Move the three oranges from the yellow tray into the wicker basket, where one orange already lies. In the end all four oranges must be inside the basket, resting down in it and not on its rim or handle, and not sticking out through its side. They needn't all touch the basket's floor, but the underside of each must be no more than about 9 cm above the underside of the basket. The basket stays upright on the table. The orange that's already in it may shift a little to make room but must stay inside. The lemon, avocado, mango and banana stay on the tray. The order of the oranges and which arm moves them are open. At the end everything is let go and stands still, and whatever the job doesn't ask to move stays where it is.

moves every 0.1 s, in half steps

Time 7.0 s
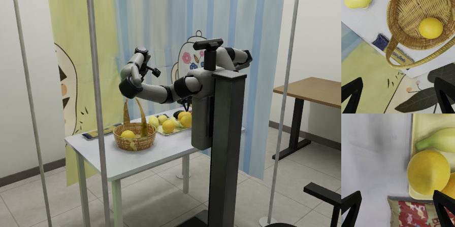C520 R536678734503600497437504577089e611590731 L458619692479594526485523404089e460595590

R491500516502496501500 L495484496
R482500534503490503500 L491470492
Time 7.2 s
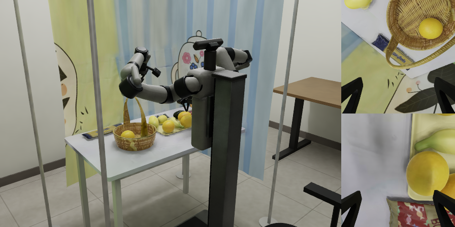C520 R535678735502600497435504576089e611590731 L458619692480594526485523404089e460594590

R468504560505486504500 L486444486
R462506573505486504500 L481426482
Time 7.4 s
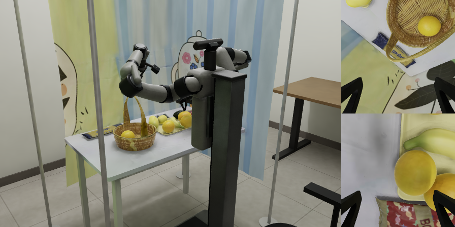C520 R532679741500600498432502573089e609591732 L457613690480595526485523404089e460593590

R472516552504490501500e475506511 L483436486
R485528524503494500500e479508509 L488456490
